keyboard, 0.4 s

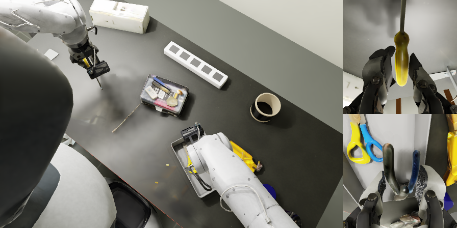R 134 902 165, 15 99 9, 90 -17 41, 44. L -296 841 508, 0 100 0, -85 0 -52, 18. Camera 961, 0 94 35, 100 0 0

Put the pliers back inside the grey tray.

R> d1 f15 s4 x44 L> x18
